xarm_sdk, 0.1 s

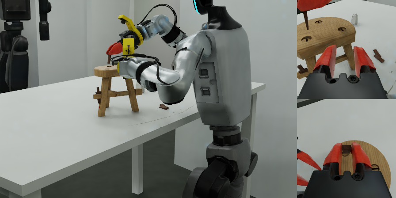R 317 122 207, 32 84 -44, 91 -40 -9, 12. L 241 125 160, 63 -75 -18, -76 -64 0, 25. Camera -548 1095 352, 57 -79 -23, -81 -59 1
right.set_servo_cartesian([316.7, 121.6, 207.4, -168.9, -63.5, 56.5])
right.set_gripper_position(121)
left.set_servo_cartesian([240.6, 124.5, 159.7, -179.6, -79.6, -50.2])
left.set_gripper_position(246)

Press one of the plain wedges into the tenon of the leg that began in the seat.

right.set_servo_cartesian([316.5, 122.3, 207.9, -170.6, -64.0, 58.2])
right.set_gripper_position(0)
left.set_servo_cartesian([240.6, 123.9, 160.1, -182.2, -79.9, -47.7])
left.set_gripper_position(247)
